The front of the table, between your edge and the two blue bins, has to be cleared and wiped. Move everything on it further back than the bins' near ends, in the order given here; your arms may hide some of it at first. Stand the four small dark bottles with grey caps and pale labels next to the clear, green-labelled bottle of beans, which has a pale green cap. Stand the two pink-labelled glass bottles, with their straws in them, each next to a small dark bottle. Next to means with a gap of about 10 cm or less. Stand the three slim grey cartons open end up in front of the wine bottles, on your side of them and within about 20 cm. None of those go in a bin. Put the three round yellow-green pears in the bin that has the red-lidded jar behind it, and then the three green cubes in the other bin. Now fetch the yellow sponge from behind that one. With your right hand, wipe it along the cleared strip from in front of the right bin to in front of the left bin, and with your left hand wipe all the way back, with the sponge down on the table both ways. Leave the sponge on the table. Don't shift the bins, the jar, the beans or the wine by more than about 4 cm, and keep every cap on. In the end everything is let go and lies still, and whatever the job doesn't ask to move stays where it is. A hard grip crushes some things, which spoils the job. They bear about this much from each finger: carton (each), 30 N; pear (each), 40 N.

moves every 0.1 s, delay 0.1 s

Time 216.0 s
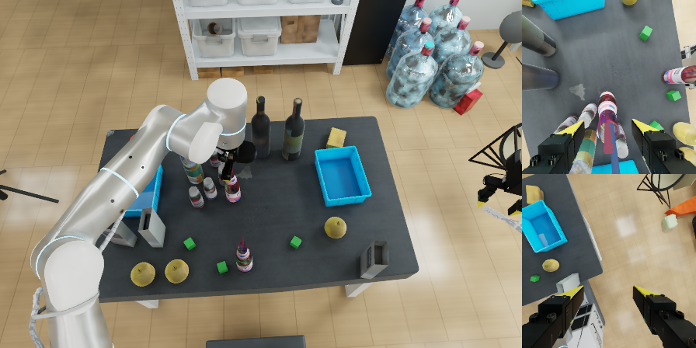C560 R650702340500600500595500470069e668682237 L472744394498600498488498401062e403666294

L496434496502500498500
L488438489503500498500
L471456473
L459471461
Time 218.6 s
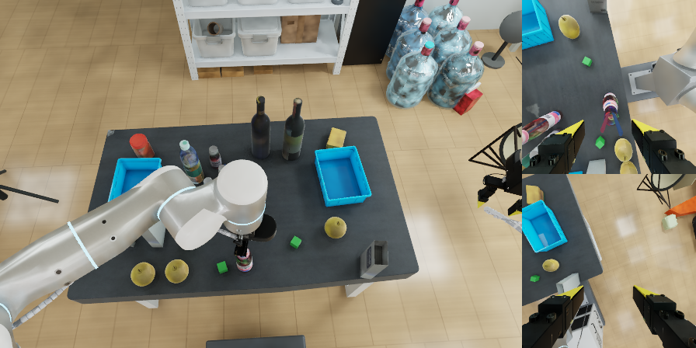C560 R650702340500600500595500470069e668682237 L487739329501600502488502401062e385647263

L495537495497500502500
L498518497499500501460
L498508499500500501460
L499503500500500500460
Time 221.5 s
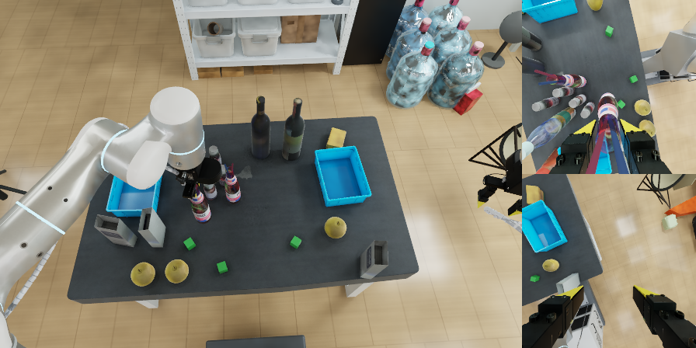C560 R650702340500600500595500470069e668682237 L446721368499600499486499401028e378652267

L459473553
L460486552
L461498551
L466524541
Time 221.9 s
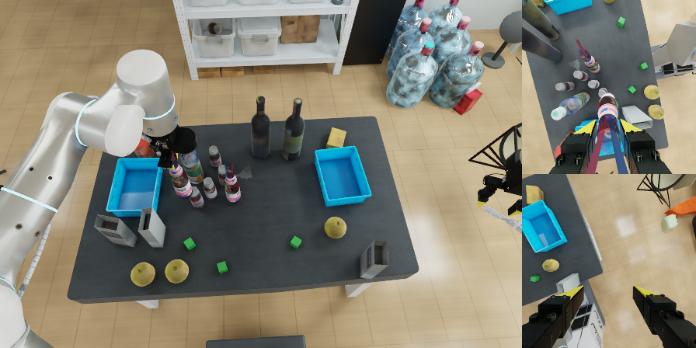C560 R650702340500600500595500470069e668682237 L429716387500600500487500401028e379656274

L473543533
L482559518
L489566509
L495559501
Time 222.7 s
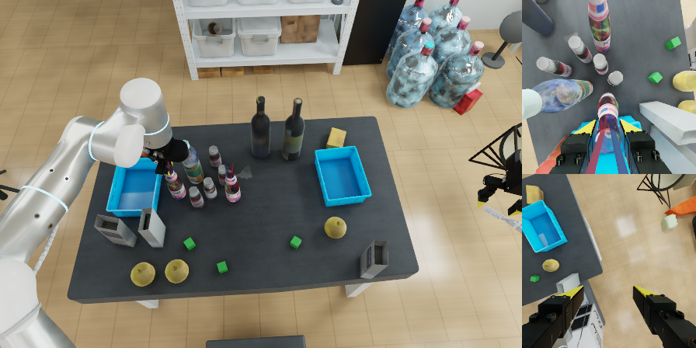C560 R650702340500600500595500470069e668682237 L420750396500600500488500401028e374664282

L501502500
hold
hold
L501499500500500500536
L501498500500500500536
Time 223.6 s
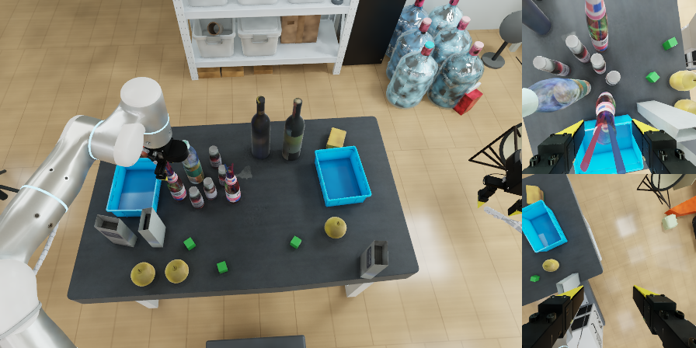C560 R650702340500600500595500470069e668682237 L420744395499600497489497401063e375663281

L500434497503482493500
L496442489504471489500
L484468471504466487500
L477488459504462486500
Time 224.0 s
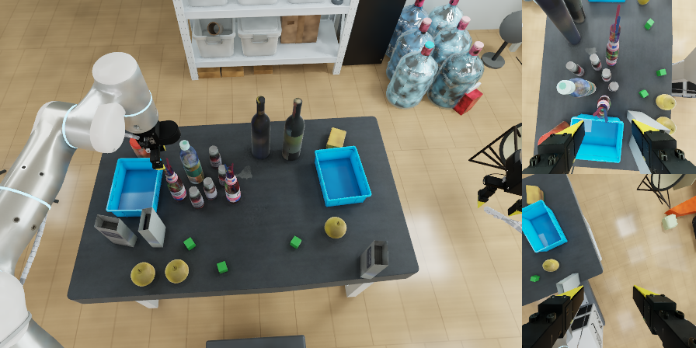C560 R650702340500600500595500470069e668682237 L421723391513599506528502404063e370659270

L473508449504461486506
L474518449507460487506
L477525446508461489500
L479528444509462490500
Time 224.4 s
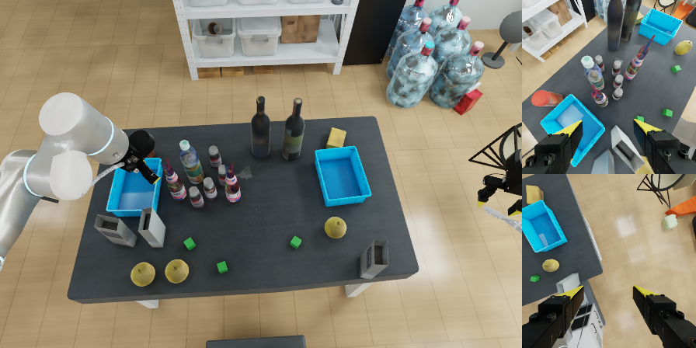C560 R650702340500600500595500470069e668682237 L413727376521593530580501440068e356655244

L482533446511462492500
L483537448512463494500
L490538460510472497500
L496537473507479499500
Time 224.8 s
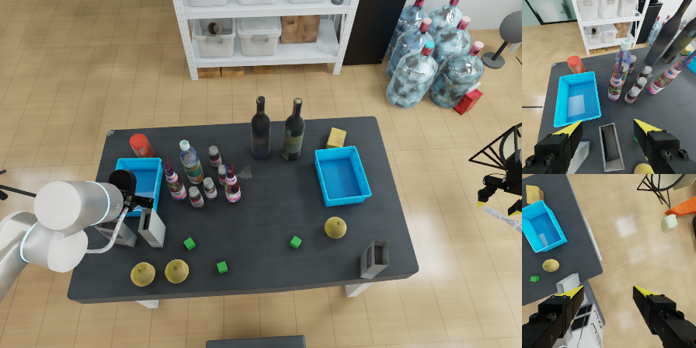C560 R650702340500600500595500470069e668682237 L406741359505584555600500491068e349656223

L500521487503490500500
L502506494
L500497501
L500497501
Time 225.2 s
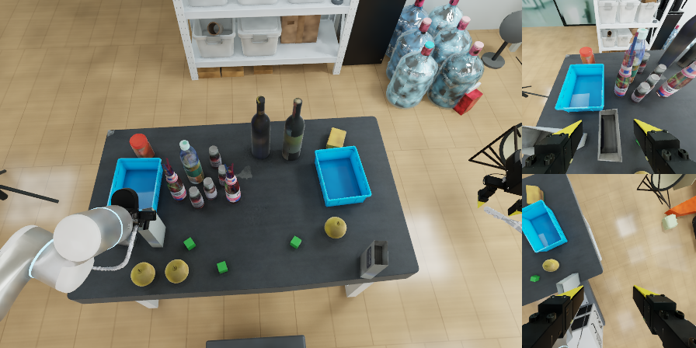C560 R650702340500600500595500470069e668682237 L406747356500582557600500500068e349657220

L500497501
L500497501
L500498501
hold
hold
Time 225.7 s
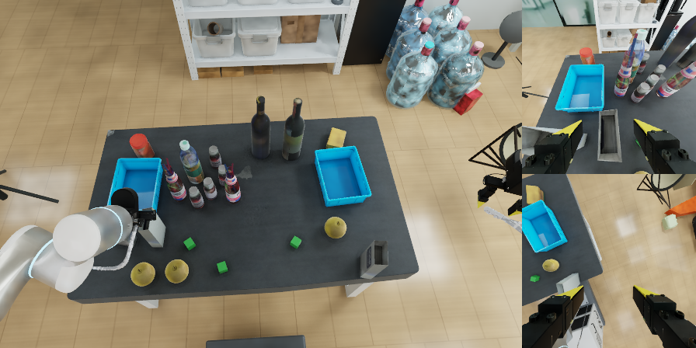C560 R650702340500600500595500470069e668682237 L406746356500582557600500500068e349657221

hold
L500508500
L500517500500499500500
L499536498
L500548497
L499552495
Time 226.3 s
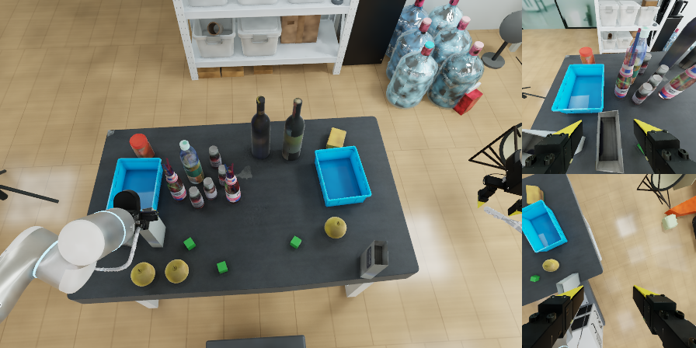C560 R650702340500600500595500470069e668682237 L406755357500581559600499501068e349656226

L500549495
L500537496
L500527497
L499515498499499500494
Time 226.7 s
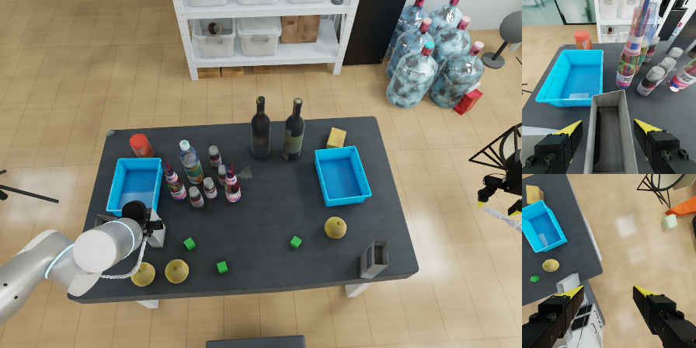C560 R650702340500600500595500470069e668682237 L406768356500582558600500501068e350656234

L499508499500499500494
L500504500500500500487
L500503499499500501487
L500502499499500501487
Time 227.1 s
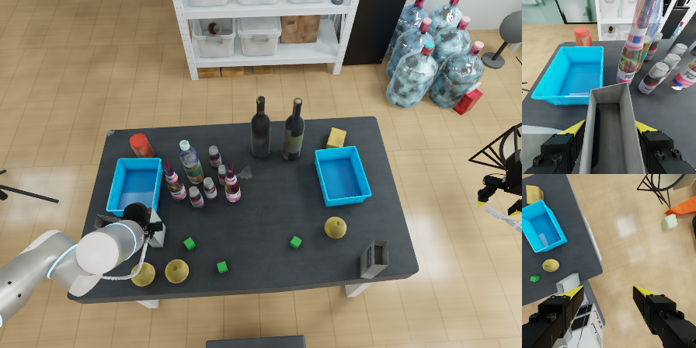C560 R650702340500600500595500470069e668682237 L406770356499582557600500502052e351656236

L501500500500500500487
L501501500500500500487
L500501500500500500487
L500501500500501500487
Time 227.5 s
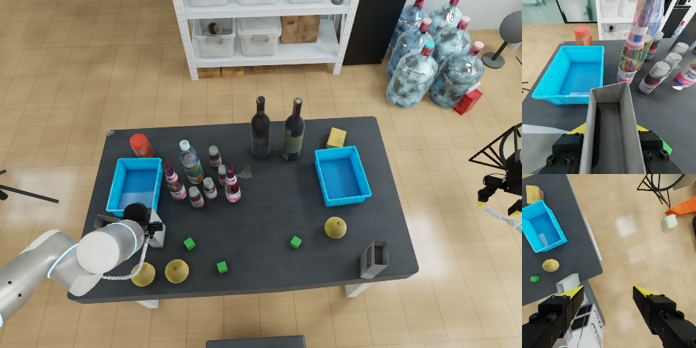C560 R650702340500600500595500470069e668682237 L406770356499582557600500502040e351656236

L500501499500500500487
L500501499500500500494
L500501499500501500494
L500501499500500500494
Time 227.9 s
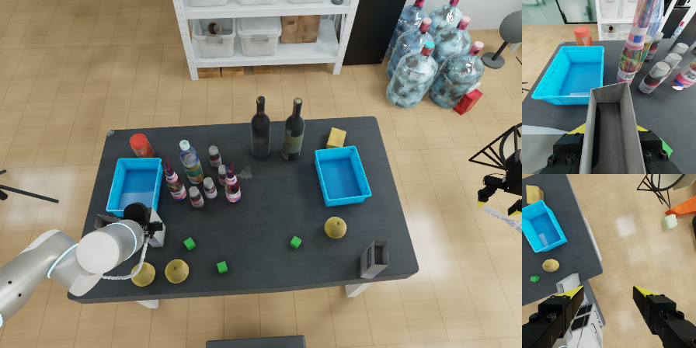C560 R650702340500600500595500470069e668682237 L406770356499582558600500501040e351656236

L500501499500500500504
hold
L501490499
L501479499
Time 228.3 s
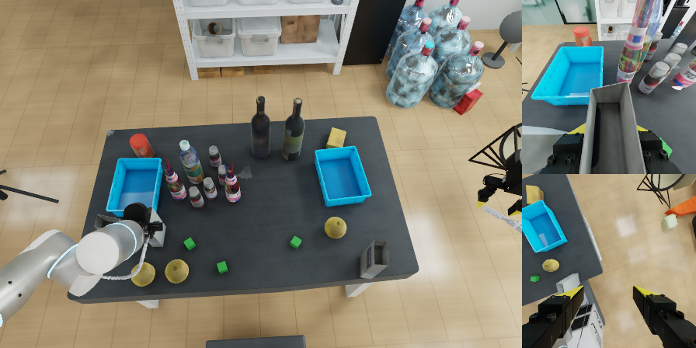C560 R650702340500600500595500470069e668682237 L406770356499582557600500501040e351656235

L512461501
L523449502
L544450503503500499500
L558458502
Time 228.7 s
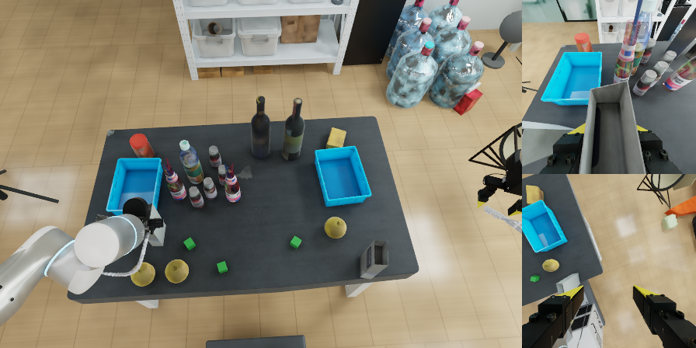C560 R650702340500600500595500470069e668682237 L413757355498583556600500504040e351655231

L569471501502503500500
L574481501502503500500
L575491500
L575497500501503501500
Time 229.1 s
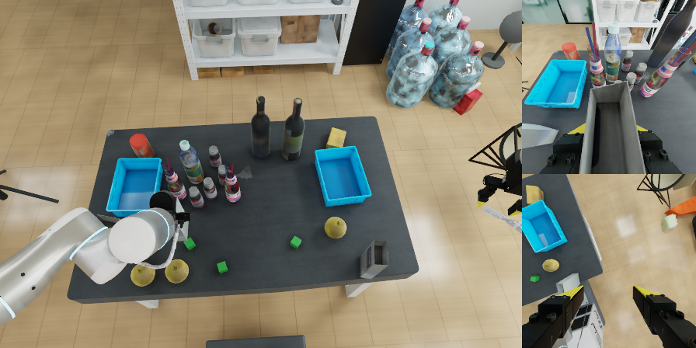C560 R650702340500600500595500470069e668682237 L438750355498582557600499505040e358652240

L574500503
L574501506
L572502514
L571503519501501500500
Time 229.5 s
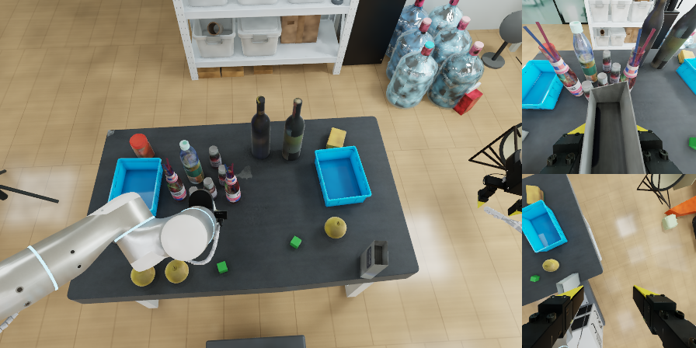C560 R650702340500600500595500470069e668682237 L464751358498583556600500504040e372651258

L567503529
L565503535
L558504543
L554504548
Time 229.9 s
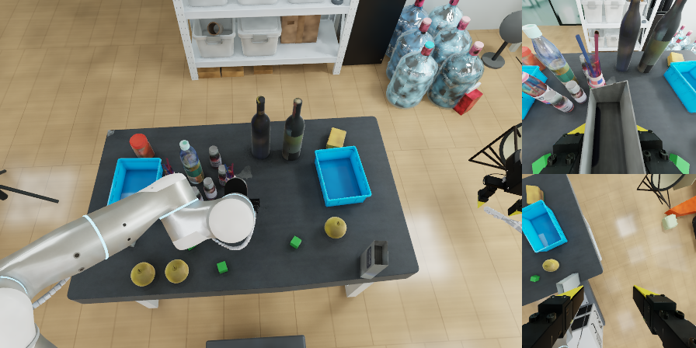C560 R650702340500600500595500470069e668682237 L487753372498582557600500504040e390654276

L546505555
L541505559500499500500
L535505562
L534504563
